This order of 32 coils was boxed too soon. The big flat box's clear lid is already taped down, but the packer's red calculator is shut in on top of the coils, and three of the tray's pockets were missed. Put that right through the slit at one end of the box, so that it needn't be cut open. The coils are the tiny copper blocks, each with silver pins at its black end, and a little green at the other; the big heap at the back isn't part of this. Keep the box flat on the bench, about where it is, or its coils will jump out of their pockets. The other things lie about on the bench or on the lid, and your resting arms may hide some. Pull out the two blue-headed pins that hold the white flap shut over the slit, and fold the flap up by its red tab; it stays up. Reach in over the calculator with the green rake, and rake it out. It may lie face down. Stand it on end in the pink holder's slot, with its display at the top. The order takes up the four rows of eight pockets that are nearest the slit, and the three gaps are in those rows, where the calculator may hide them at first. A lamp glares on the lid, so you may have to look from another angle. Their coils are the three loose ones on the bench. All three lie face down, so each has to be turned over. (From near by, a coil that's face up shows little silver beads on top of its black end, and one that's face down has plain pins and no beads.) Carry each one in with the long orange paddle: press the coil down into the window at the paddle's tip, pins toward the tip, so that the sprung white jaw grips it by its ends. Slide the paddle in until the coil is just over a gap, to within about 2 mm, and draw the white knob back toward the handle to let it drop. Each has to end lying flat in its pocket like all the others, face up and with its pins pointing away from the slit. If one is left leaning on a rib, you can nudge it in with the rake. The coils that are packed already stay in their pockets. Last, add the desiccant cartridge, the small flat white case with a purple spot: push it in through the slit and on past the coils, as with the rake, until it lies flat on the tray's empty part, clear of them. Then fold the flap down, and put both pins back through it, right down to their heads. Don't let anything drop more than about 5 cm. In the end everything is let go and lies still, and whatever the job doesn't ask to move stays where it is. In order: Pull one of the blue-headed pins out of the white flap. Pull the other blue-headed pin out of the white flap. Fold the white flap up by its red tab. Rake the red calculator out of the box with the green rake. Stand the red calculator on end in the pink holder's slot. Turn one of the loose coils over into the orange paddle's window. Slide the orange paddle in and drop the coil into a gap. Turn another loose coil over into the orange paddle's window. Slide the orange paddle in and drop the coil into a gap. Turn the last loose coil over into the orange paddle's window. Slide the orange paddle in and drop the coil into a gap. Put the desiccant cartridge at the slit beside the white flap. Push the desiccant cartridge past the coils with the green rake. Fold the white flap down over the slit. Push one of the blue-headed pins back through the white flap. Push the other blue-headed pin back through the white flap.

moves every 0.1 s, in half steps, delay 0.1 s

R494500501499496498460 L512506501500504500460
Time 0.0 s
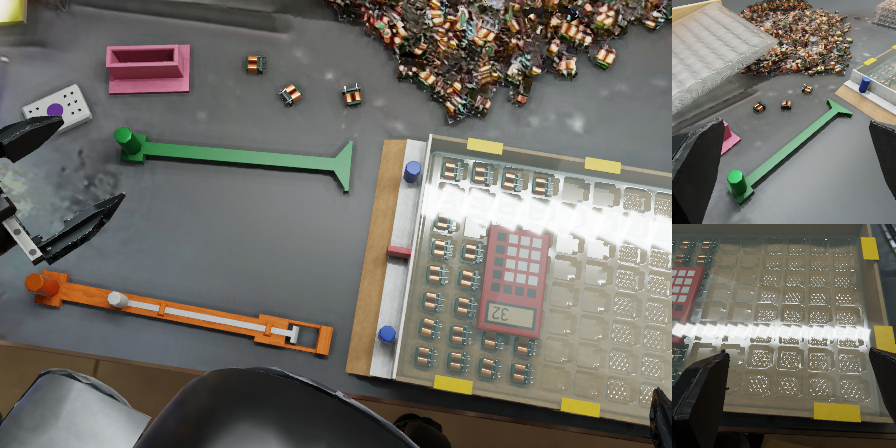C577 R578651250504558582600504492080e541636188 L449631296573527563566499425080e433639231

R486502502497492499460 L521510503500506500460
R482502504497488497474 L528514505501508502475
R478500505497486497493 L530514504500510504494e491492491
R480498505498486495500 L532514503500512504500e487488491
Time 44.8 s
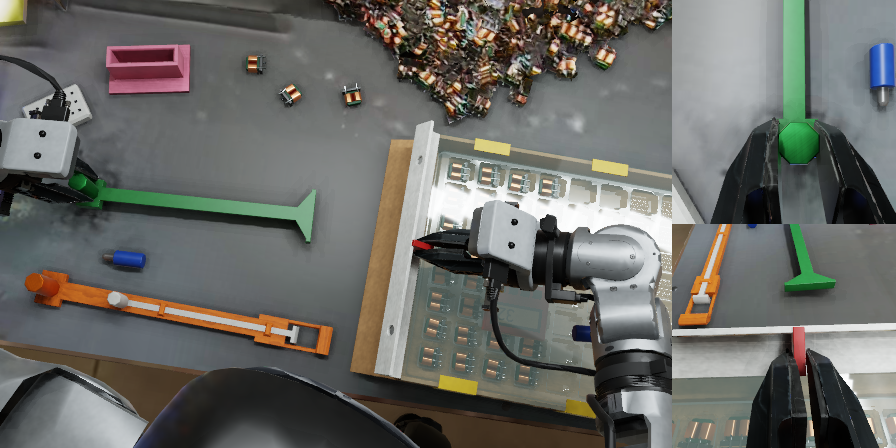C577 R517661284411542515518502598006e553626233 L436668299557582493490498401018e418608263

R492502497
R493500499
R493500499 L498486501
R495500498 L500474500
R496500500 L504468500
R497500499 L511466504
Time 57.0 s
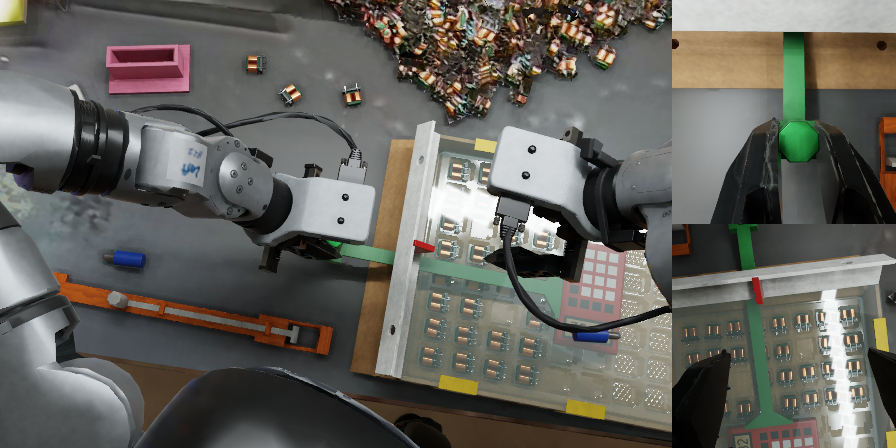C577 R533643288452587512527501596079e563598236 L500662284555583488482498402018e441591286

R533498491 L502498504504504498490
R537502490 L499500503504504498490
R534504489 L496500502504504498490
R534502489 L497502503505506498490
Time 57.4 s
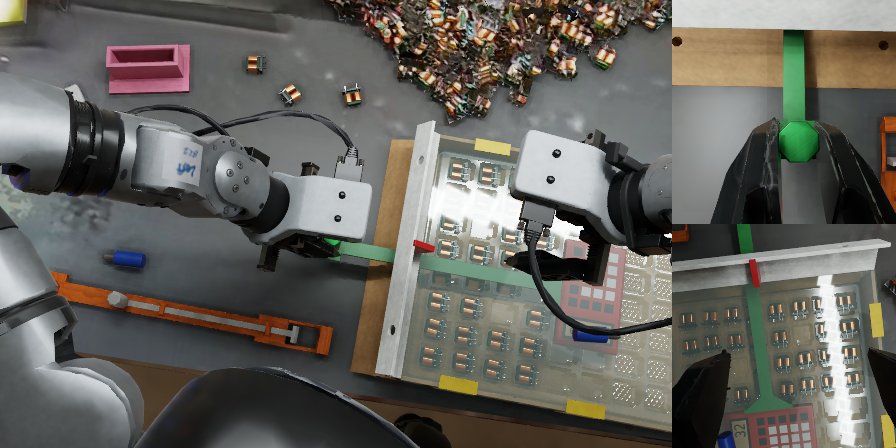C577 R538642287452587513527500596079e564598235 L499662284556582489483498401018e440591286

R534500489 L500502504505506498490
R535500491 L500502504504506498490
R537500490 L500500504504506498490
R533500491 L500500504504506498490
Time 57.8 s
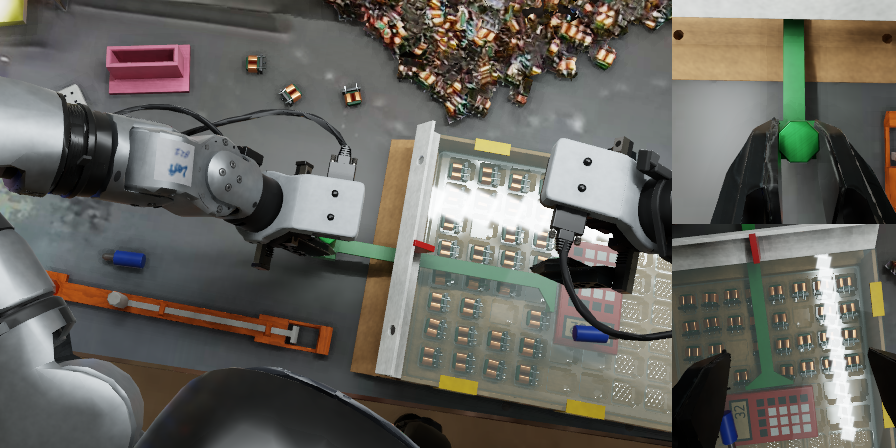C577 R543642285452587512526501596079e565598233 L498662285556582489483499401018e439591285

R523500492 L504500514504506498490
R511500495 L506500524504506498490
R507500497 L510500531504504498490
R505502498e501488497 L512500532504506498490
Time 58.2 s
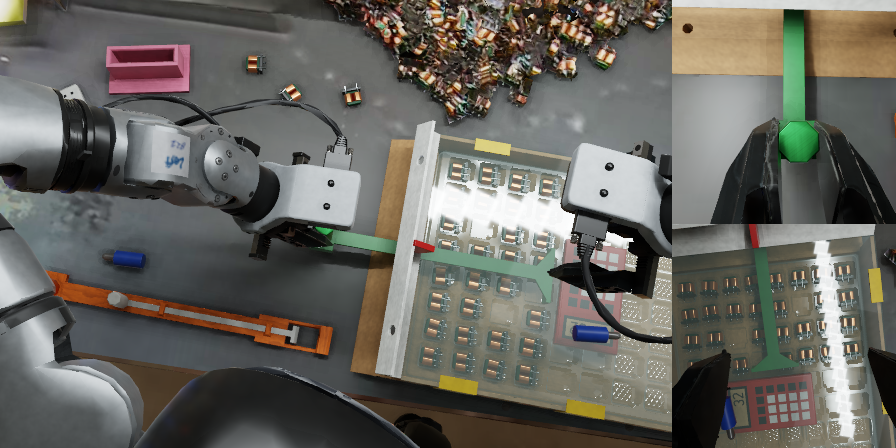C577 R546642285452587513526501596079e565598232 L497663288556582489483498401018e439592285

R505502498e502486499 L515498533505506498490
R500502496 L513498534505506498490
R500502496 L512498532504504498490
L512498532504504498490
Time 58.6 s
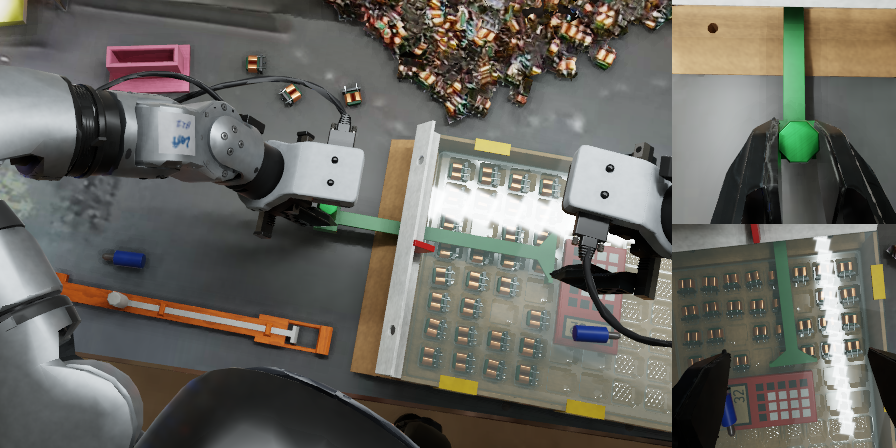C577 R547643284453587512526501597079e565596232 L498664293557581489483498402018e441592286

L511498530504504498490
L511498528505504498490
L509496524504504498490
L511496524504504500490
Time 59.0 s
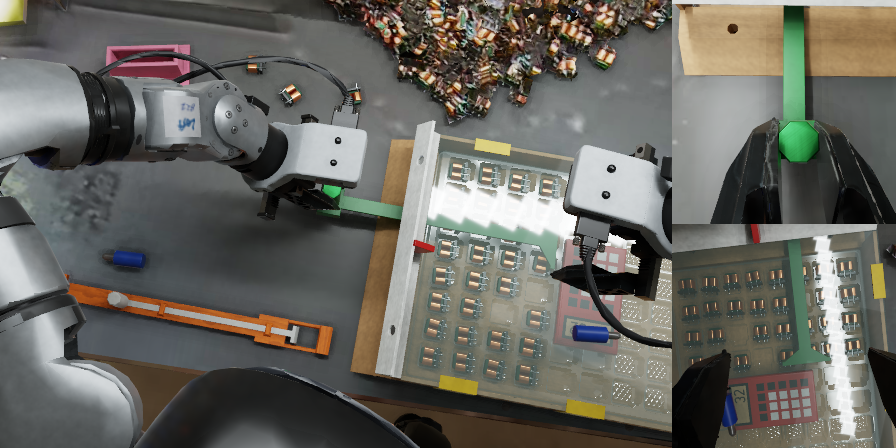C577 R547643284453587512526501596079e566596232 L499664297558581488482498402018e443593287

L510496522504504500490
L511496519e506508504
L508498518
L509496520506504499490
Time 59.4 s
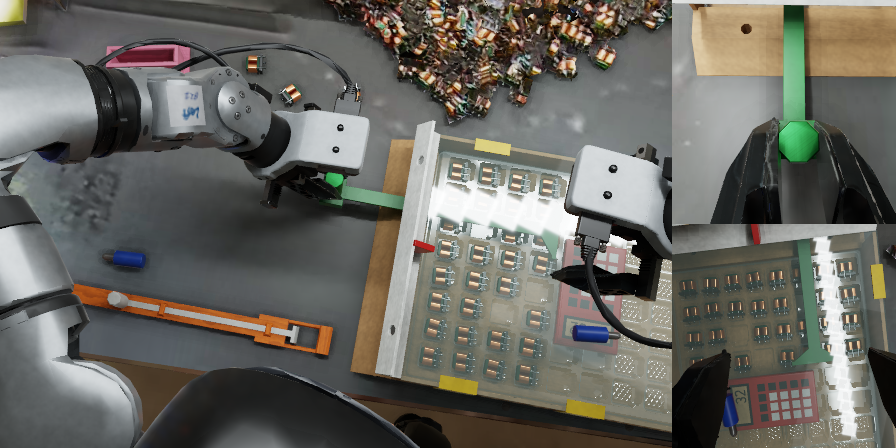C577 R547643284452587512527501596079e566596232 L500664299558581487482497402018e444594288

Re499488503 L509494520506504499490
Re499486503 L509496516506504499490
L508496514506504499490
R501506497 L509496516504504500490
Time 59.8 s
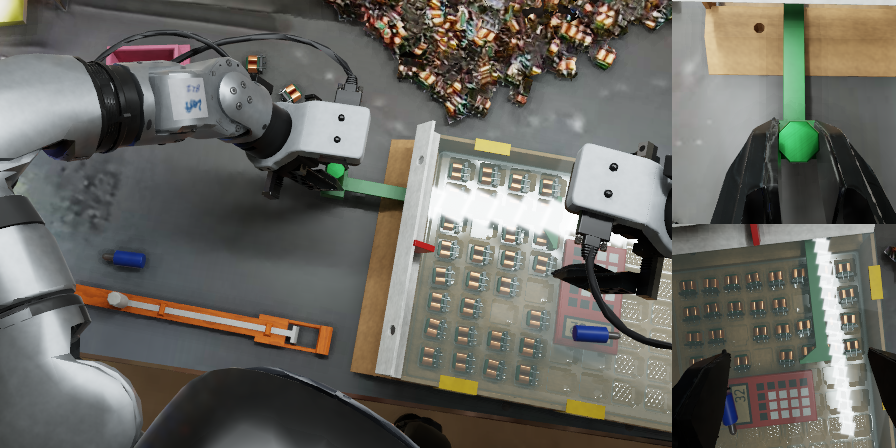C577 R547642284452587512527501596079e566594232 L500665302558581488483498402018e444595288

L509496516504504498490
L510496517504504498490
L509496516504504500490
L510494517506504499490
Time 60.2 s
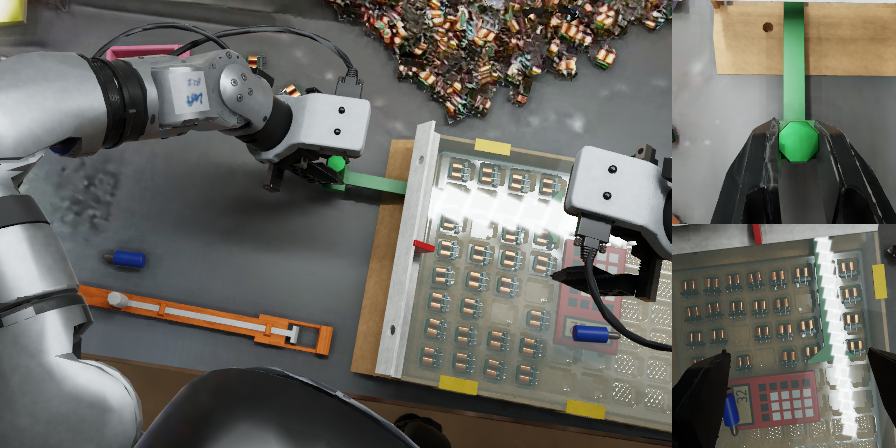C577 R547642284452587512527502596079e566594232 L500665304558580487482497402018e445596288

L507496516506504499490
L509496516504504500490
L511494510
L510494507
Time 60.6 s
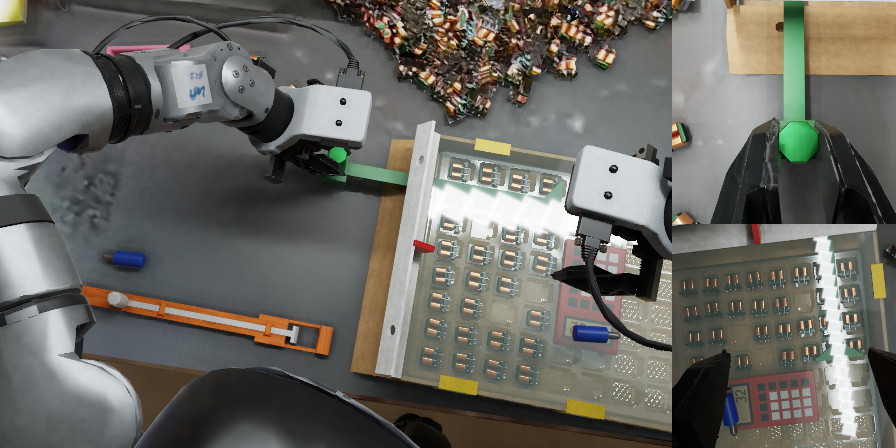C577 R547642284452587512527501596079e566594232 L501665306558580488482498402018e446597289

L507496506
L506496504
L508496503
L508494503
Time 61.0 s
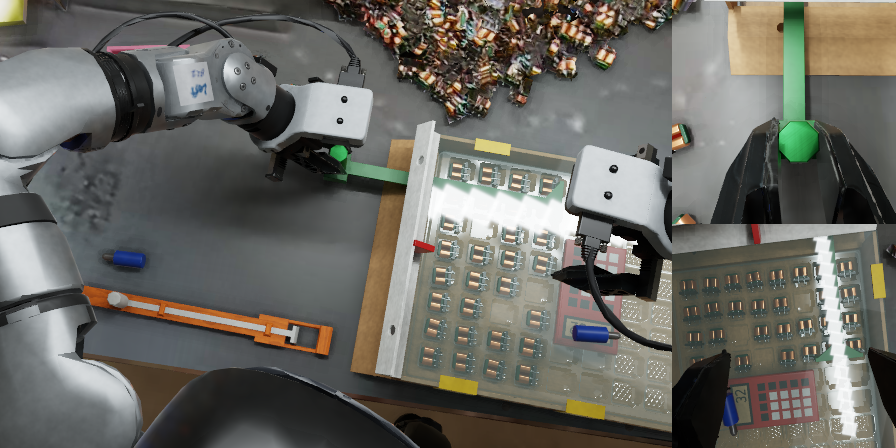C577 R547642284452587512527501596079e566594232 L501665306558580488482498402018e446597289

L508496503
L508496503
L508494503
L508494503
L506496504
L508496503
L506494504
L513494505505502498490
L521494508507502497490
L528494505507502497490
L533494500505502498490
L531494501
L530492499
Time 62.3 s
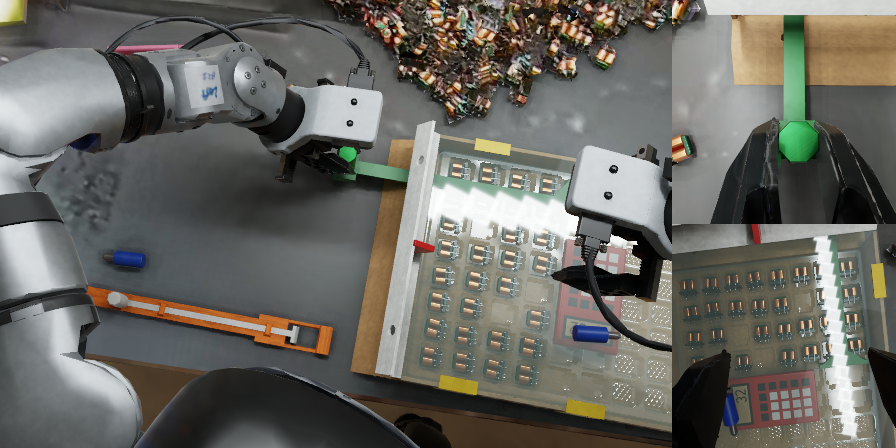C577 R547643284452587512527501596079e566594232 L503665306559580489483500402018e448597289

L529492500
L528490503
L528490503
L526490504
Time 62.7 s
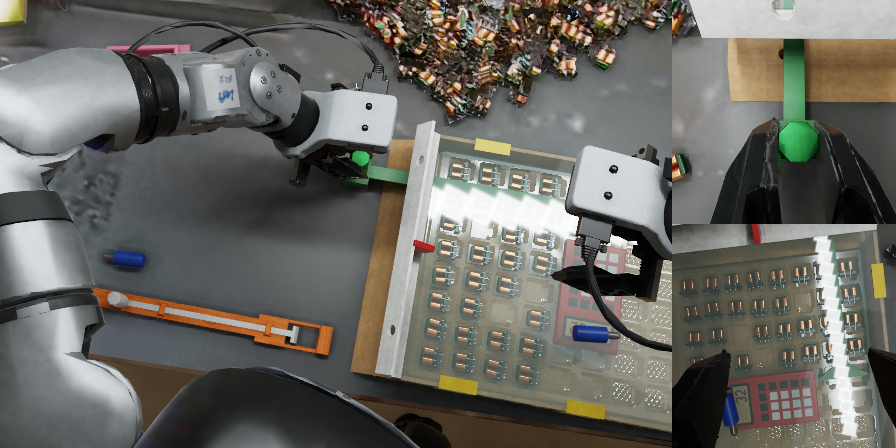C577 R547643284452587512527501596079e566594232 L506666305559580489483499402018e450598290

L524490504504504498490
L524488504504504498490
L523488503505504498490
L523488503505504498490
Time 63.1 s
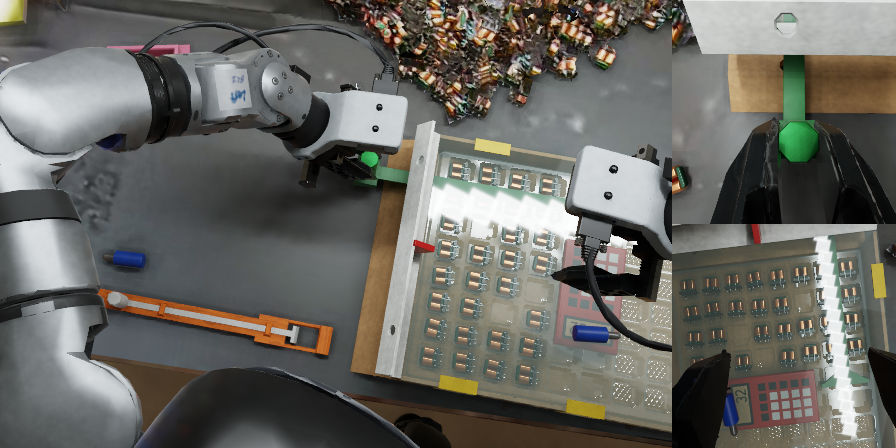C577 R547643284452587512527501596079e566594232 L509666305559580489483499402018e451598290

L523488503505504498490
L525488502504504498490
L523488503505502498490
L524488504505502498490
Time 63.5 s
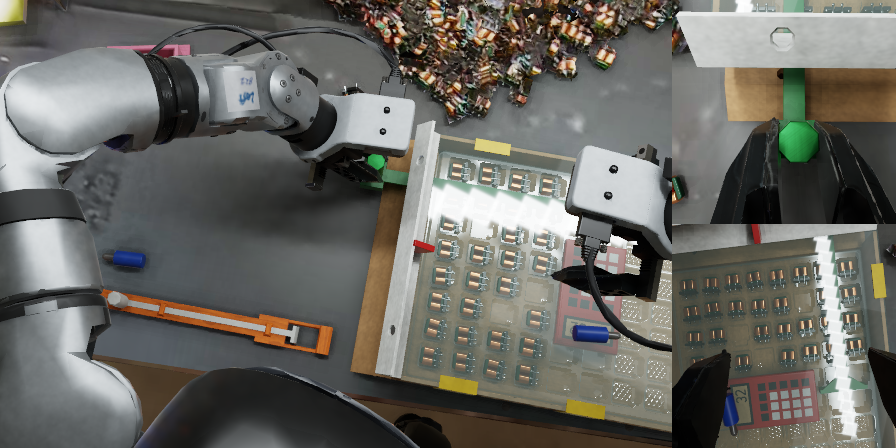C577 R547643284452587512527501596079e566594232 L510666304559580488482499402018e452598291

L526488504505504498490
L528486503505504498490
L528486503505504498490
L520486506505502498490
